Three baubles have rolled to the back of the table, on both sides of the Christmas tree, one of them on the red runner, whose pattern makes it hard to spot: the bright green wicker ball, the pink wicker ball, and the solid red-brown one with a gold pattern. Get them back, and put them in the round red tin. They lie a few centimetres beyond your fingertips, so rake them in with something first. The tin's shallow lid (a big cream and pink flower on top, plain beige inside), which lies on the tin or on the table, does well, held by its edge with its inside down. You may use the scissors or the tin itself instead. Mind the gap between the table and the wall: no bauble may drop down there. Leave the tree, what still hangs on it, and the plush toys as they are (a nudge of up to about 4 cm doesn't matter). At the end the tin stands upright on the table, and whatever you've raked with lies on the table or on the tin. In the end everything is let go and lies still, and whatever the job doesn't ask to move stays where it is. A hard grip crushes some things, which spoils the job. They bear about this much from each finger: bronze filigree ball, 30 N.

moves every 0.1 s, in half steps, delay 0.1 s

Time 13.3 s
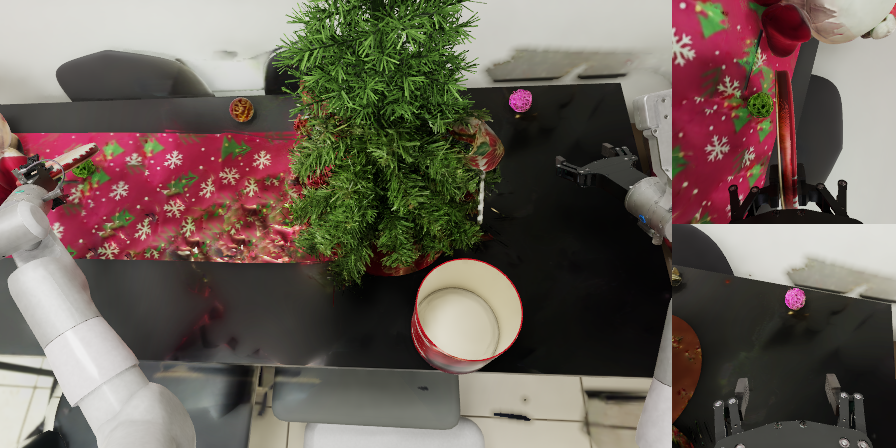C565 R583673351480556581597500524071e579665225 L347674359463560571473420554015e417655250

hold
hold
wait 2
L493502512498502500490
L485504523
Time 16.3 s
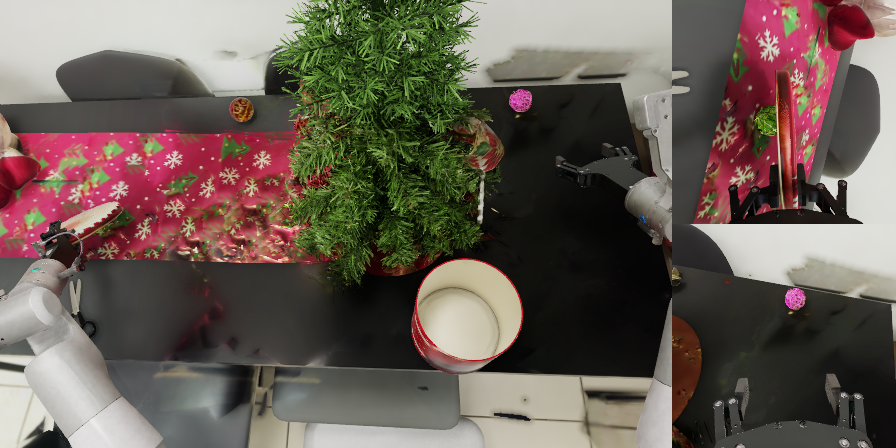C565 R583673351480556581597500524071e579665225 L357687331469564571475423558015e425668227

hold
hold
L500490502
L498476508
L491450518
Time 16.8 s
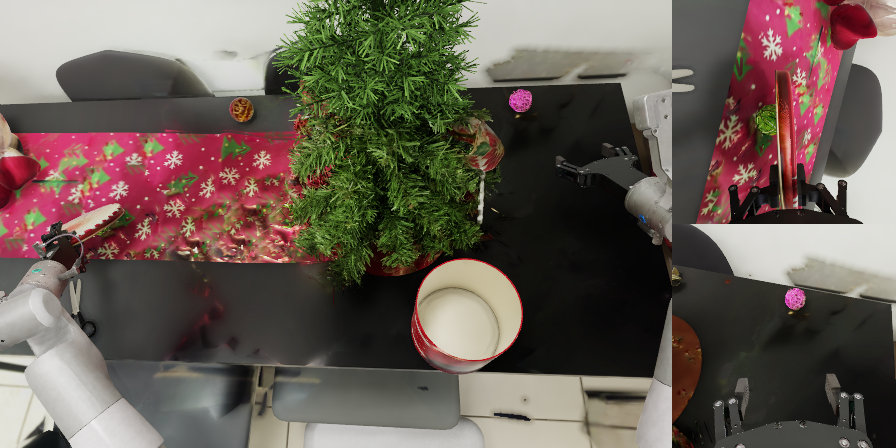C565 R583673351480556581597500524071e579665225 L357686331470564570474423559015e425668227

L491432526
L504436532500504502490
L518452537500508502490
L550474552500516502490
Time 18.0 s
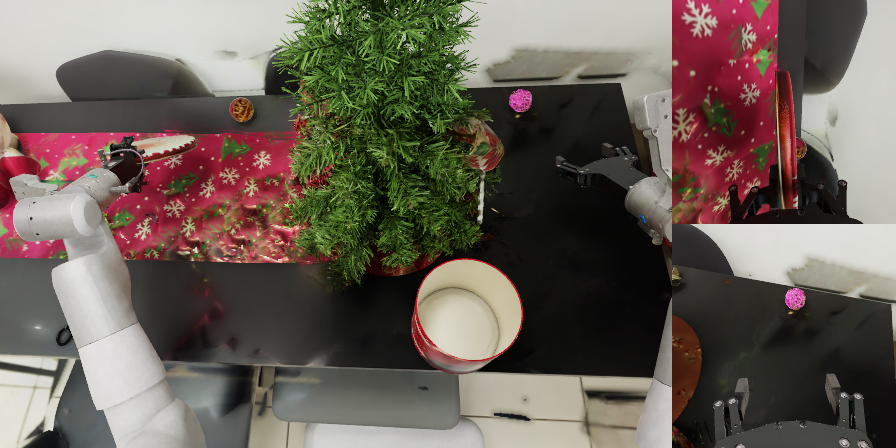C565 R583673351480556581597500524071e579665225 L396673369498565576500424565015e423658250

L606496591502524498490e513462559
L590494580504520498490e511462553
L575496568504516500490
L552498547502510500490
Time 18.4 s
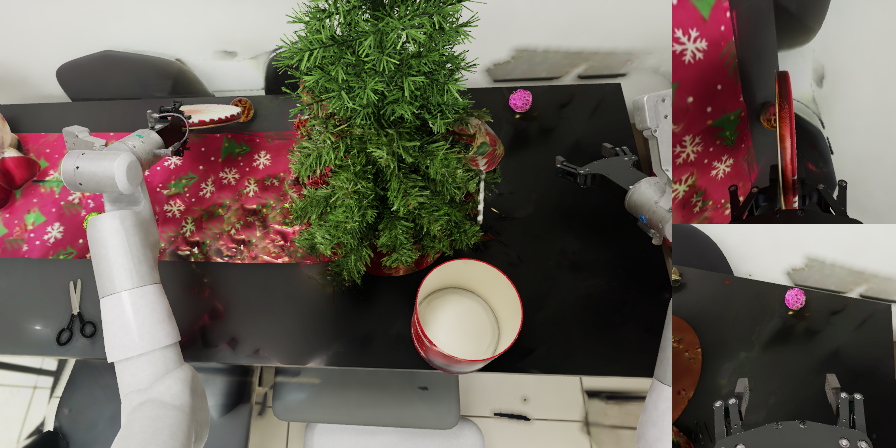C565 R583673351480556581597500524071e579665225 L412673383509564577508423563015e425653258

L535496530500506500490
L513498515
L506498506
hold
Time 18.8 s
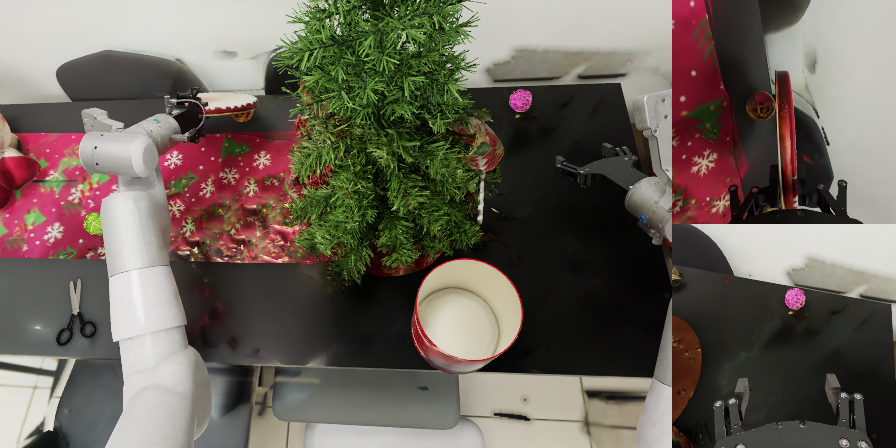C565 R583673351480556581597500524071e579665225 L418672388512564576510423563015e427649263

hold
L505502514502498500490
L509504528
L514510547500494500490
L515514563500490500490
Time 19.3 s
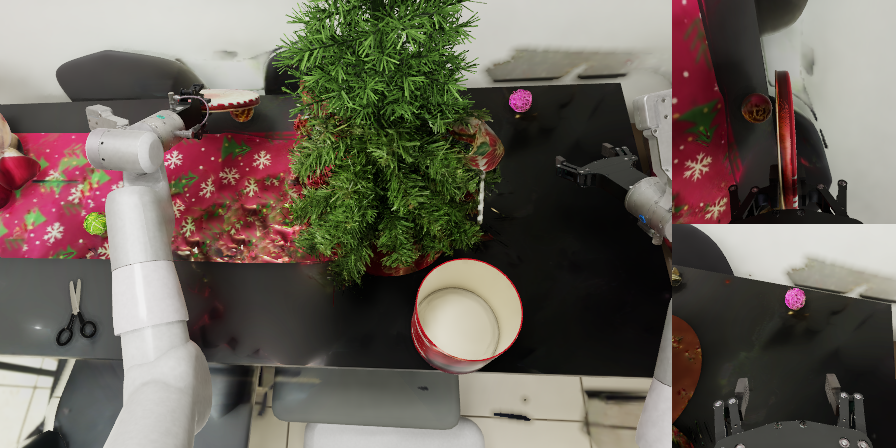C565 R583673351480556581597500524071e579665225 L419674392510563577509422562015e428647265

L519528555500492500490
L514540539
L507552516
L502552502496498500490
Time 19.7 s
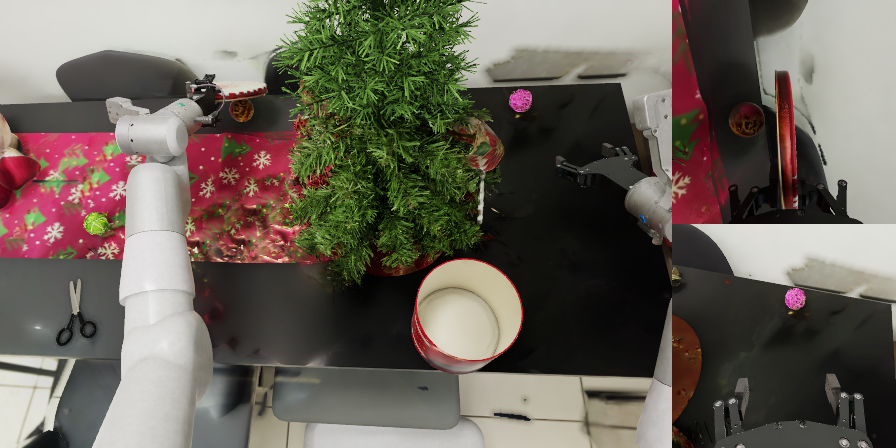C565 R583673351480556581597500524071e579665225 L421681402507563578506422562015e430639272

L499534488490498502490
L499510480488500501490
L499488476482500501490
L498484468476500501490
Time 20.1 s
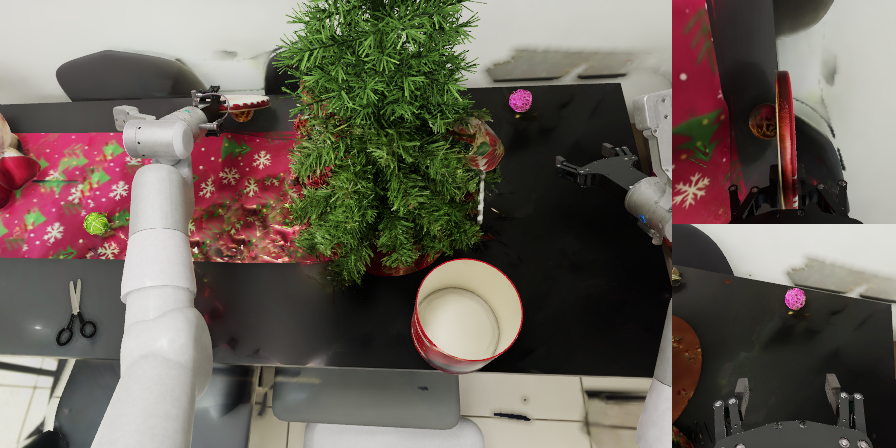C565 R583673351480556581597500524071e579665225 L421686399506569572506428569015e430638273

L497476472482500501490
L497476474490500502490
L498486468
L498494464
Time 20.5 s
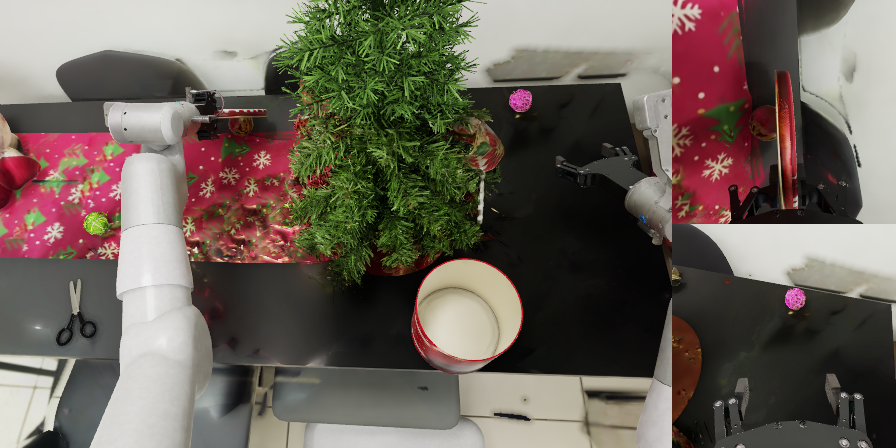C565 R583673351480556581597500524071e579665225 L421682392505577564507436577015e430638272

L498502466502500500490
L497504470
L499504482
L500502494
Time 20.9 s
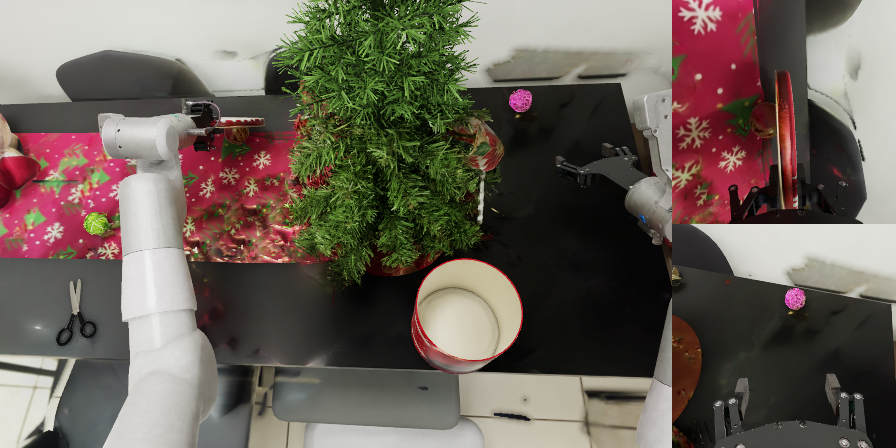C565 R583673351480556581597500524071e579665225 L420682386505577564507436576015e430645267

hold
hold
hold
hold
L499502486502500498490
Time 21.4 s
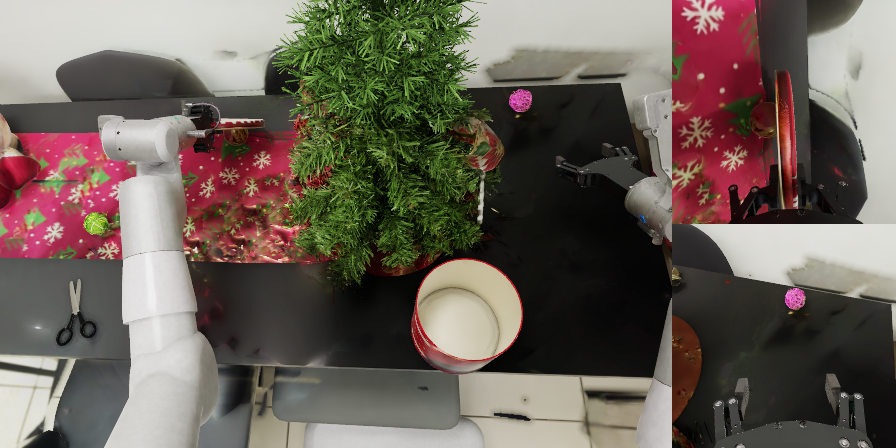C565 R583673351480556581597500524071e579665225 L420682386505577564507436576015e430646266

L495502474504502498490
L488508449506502498490
L483508433508504500490
L480514423508504500490
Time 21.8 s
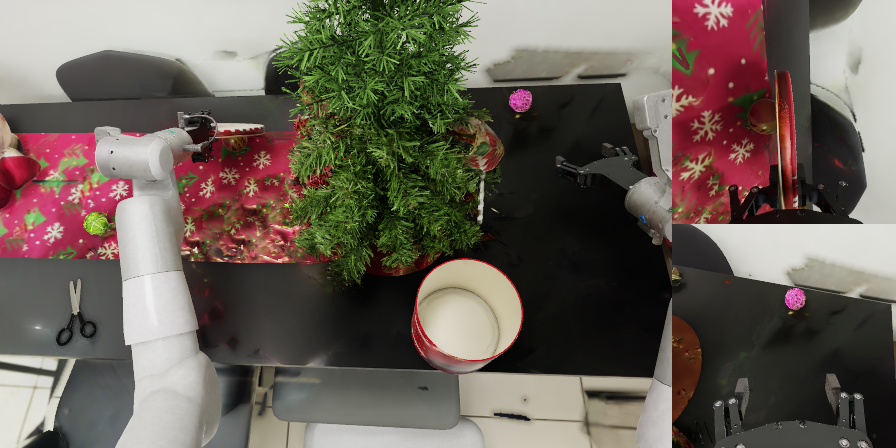C565 R583673351480556581597500524071e579665225 L420682379508574567508433573015e429652260

L480514421508504498490
L481512433506502500490
L483510445504500500490
L490504457
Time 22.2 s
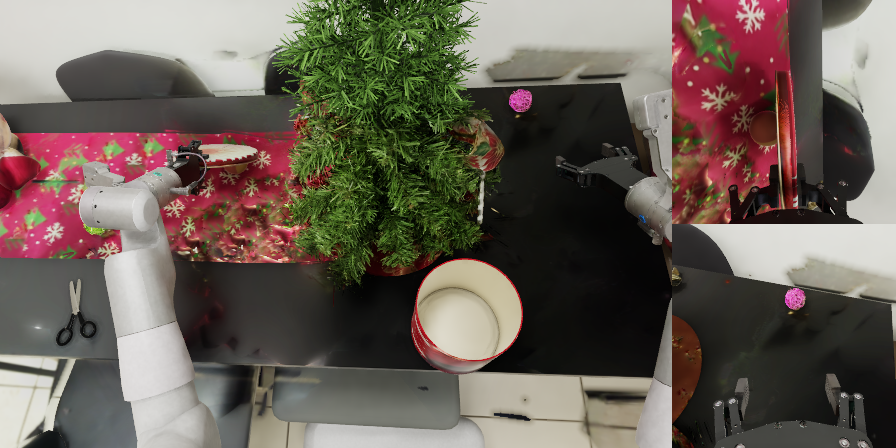C565 R583673351480556581597500524071e579665225 L417683365510570571509429570015e428662246

L490504461502500500490
L493502470e482512463
L493504472e480508465
L495502486
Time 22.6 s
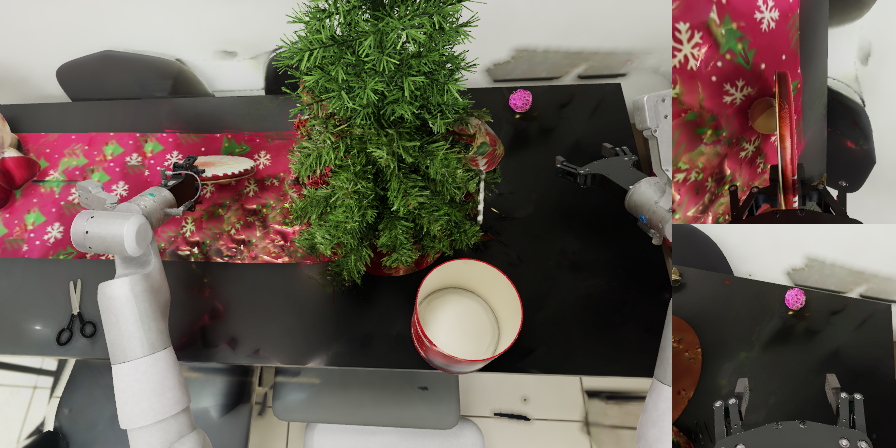C565 R583673351480556581597500524071e579665225 L415684358511569572508428569015e426665239

L498502496
hold
hold
hold
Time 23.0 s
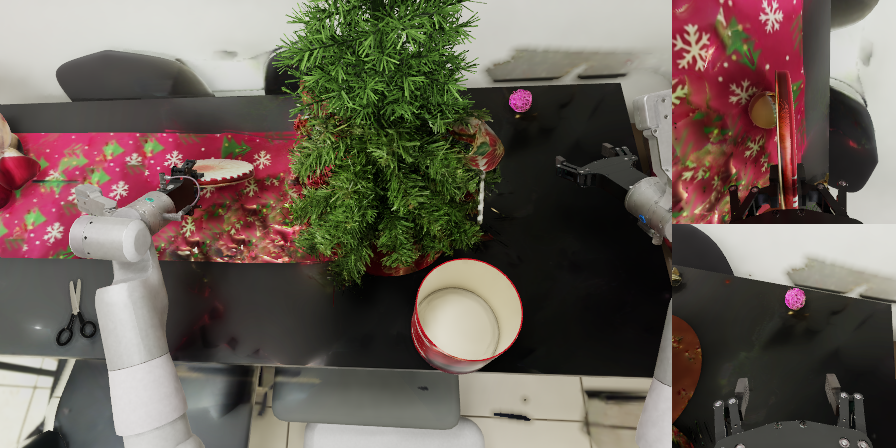C565 R583673351480556581597500524071e579665225 L415684357511569571509428569015e425665237

L500488504
L502474510
R494500496502494498500 L503450518
R488498491504486496500 L503436522504500500490
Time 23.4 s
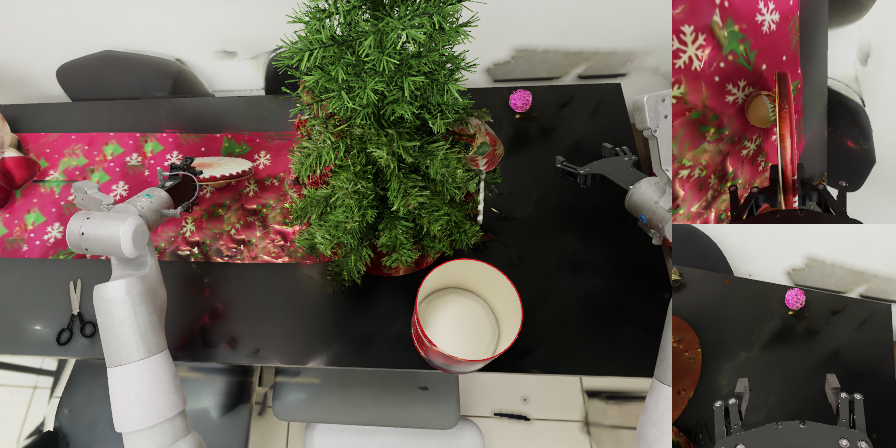C565 R583673351480555581597499525071e579665224 L415681358510570571509428569015e424665238

R475498477508470492500 L502436510510504502490e472490505
R466496468512458491500 L500444492516506503490e463498478
R454498450517444489500 L492454456526512505490
R443496437521432489500 L493458432536518506490
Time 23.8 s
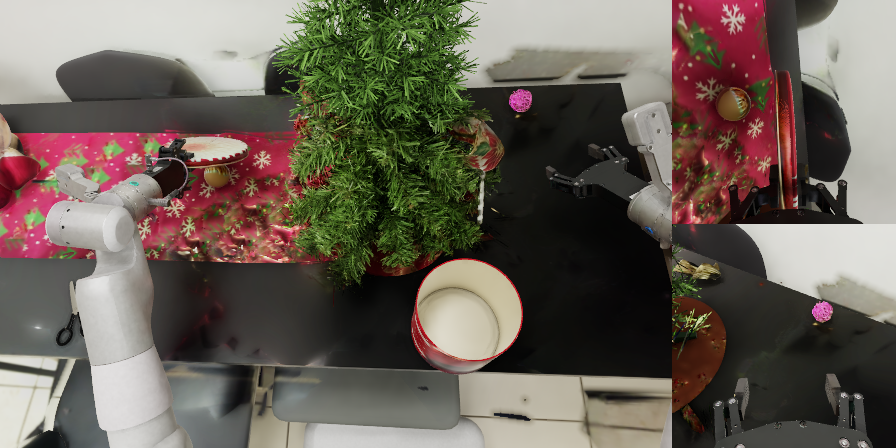C565 R574670345457548577584490553071e586663219 L416667357514560579513420559015e420664233

R438494423526432495500 L489462403546522508490
R434488419530434501500 L493460388550526510490
R438484417531448516500e524490461 L498470386544526510490e492496345
R444478419529462525500e514494455 L503472394540524506490e500486368
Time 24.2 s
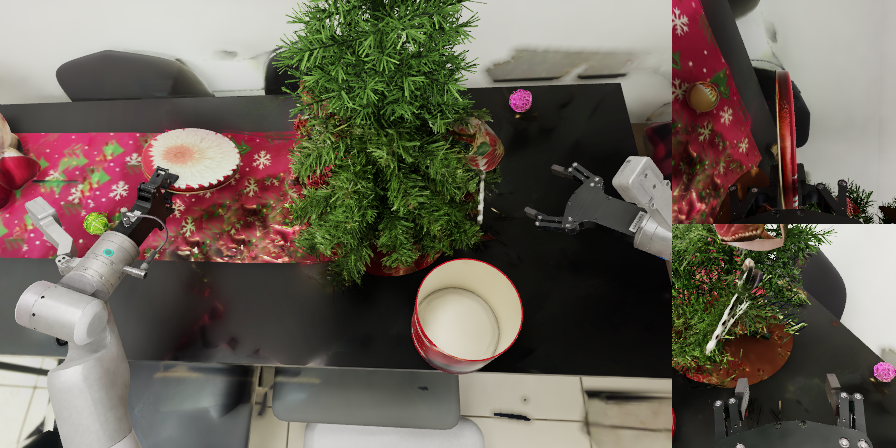C565 R559665329424529558553475581071e591661212 L416657337527530591526406523015e418667208

R452484418522478537500 L511478402536524506490
R456478422518490547500 L514482411532524506490
R452480426503494552500e473512431 L520484421526522503490
R444478425491492554500e487500433 L522484425524520501490e489470433
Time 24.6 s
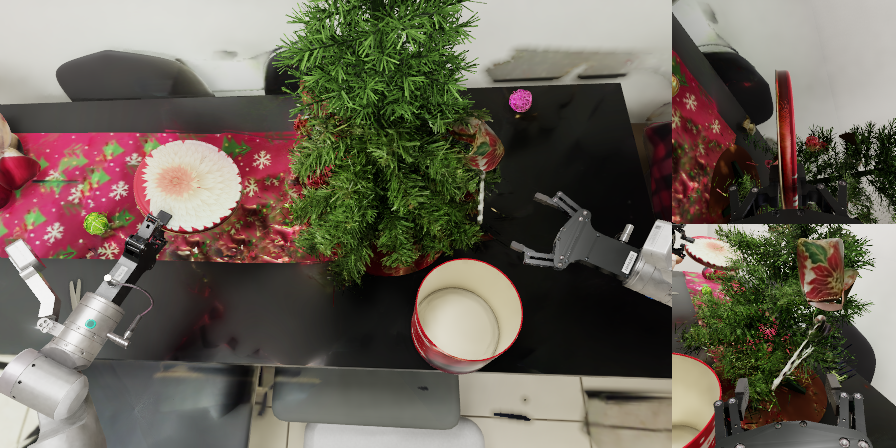C565 R550659316414500552550478584071e589662203 L420652321542511590531405497015e419664190

R430486418470484549500 L529484429522522501490e475462435
R418484418454478550500 L533492430518524503490
R412484422442474543493e507482442 L546490428516526501490
R412488426434472537493e519474449 L554490425516528499490e470454449
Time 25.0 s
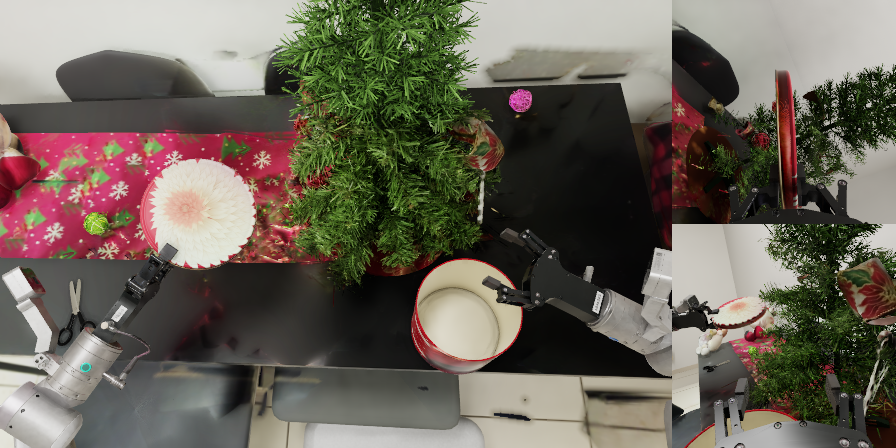C565 R536654300413479545542517589070e586662191 L427647306557496582529408476015e417658179

R413496430431468527489 L576492418514534497490e460444448
R415494436431466525493 L596502411510540498490
R419492442433466523491 L606504417504538496490
R423494446433466519494 L612506427500536496490
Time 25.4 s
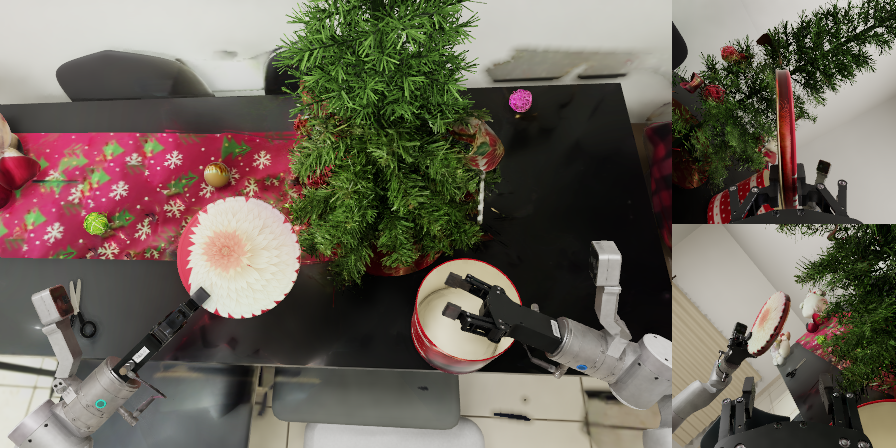C565 R519652288408480535514566574058e588659185 L443646290575487565519410460015e412650171

R436494457445470515494 L601506443496532498490e470472493
R448492465457476512500 L586506458494526498490e466476500
R463492480472484509500 L559508473494518500490
R477492487482490507500e513498511 L537506484496510500490
